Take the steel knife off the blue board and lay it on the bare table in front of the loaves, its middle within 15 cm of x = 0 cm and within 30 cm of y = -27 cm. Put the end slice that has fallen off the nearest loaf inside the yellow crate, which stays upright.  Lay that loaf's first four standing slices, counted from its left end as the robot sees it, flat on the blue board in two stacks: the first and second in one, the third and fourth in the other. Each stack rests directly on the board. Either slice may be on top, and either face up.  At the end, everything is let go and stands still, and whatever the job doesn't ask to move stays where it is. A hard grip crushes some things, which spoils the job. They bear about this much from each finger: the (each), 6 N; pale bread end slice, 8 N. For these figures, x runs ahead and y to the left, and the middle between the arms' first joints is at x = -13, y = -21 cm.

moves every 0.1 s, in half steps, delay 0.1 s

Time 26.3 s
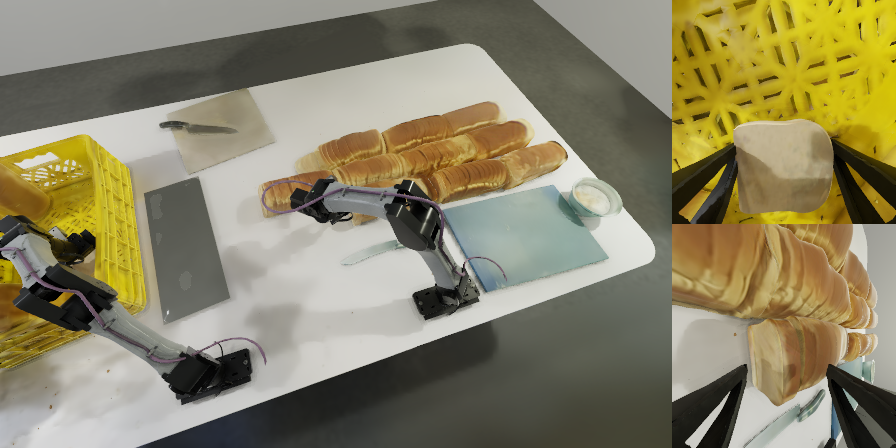C564 R512698368543569557572435524080 L300711322478596517558498582089

L517398490503500508500
L521346485508500514500
L522290483519500528500
L524262482527500540500
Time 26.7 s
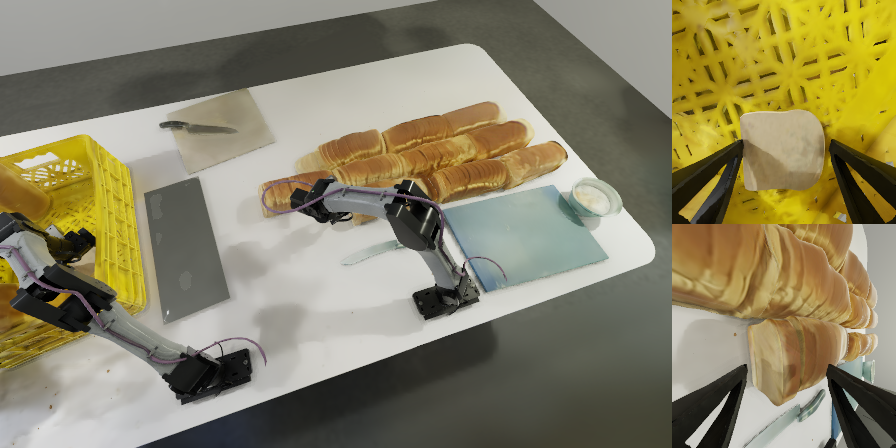C564 R512698368543569557572435524080 L303703321477596518558499582089

L527264480532500546500
L521276485537500553500
L508350494527500540500
L498416501516500525500
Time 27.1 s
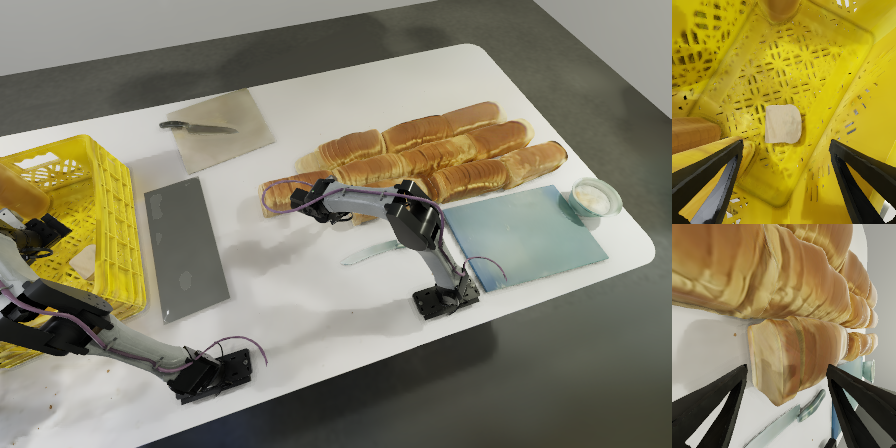C564 R512698368543569557572435524080 L308666317456584532558499581089

L490466507508500514500
L495494504
L497494502
L498490501
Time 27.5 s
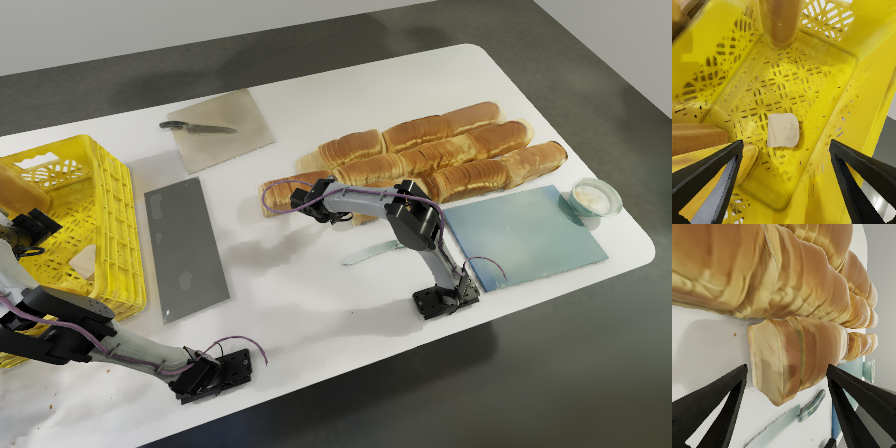C564 R512698368543569557572435524080 L307663318453581535558499581089

L498488501
L500488500
L499486498
L500488497
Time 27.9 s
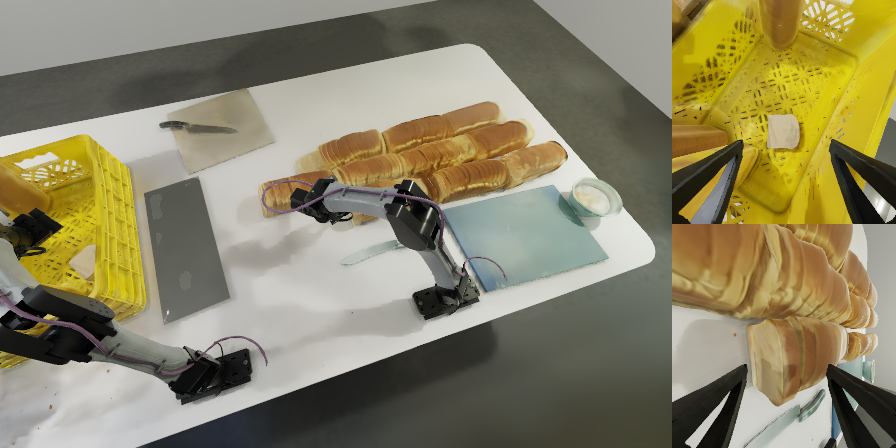C564 R512698368543569557572435524080 L307664318452580535558500582089

L500488497
L502490499
L503488498
L502490499
L502494499
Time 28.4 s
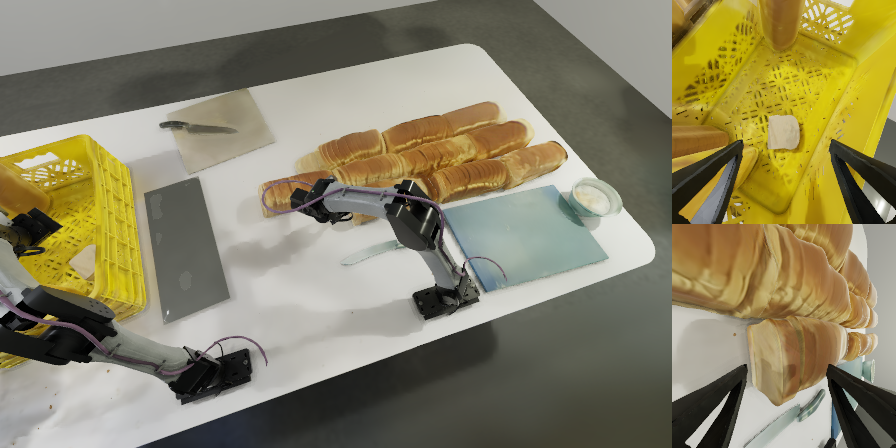C564 R512698368544569557572435524080 L307663318451580535558500582089

hold
hold
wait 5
R501506502500500500495
R504510502500500500495
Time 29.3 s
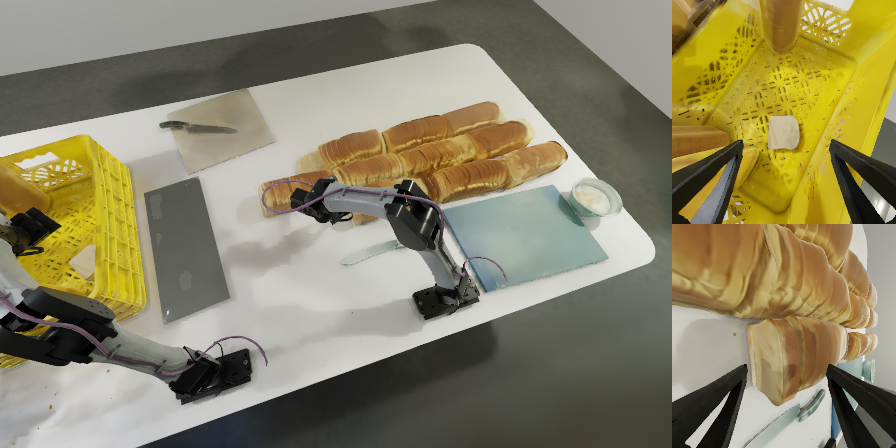C564 R512698368544569557572435524079 L307662318451579535558500582089

R507512502
R508518501500500500495
R510520503501498502495
R505516504
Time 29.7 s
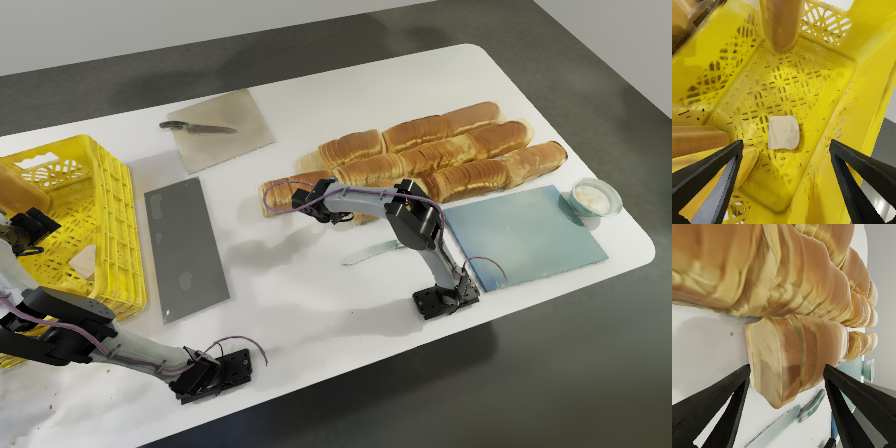C564 R513700368545569557572434524072 L307662318451579535558500582089

R500512503
R494504505
R495504504
R497506502
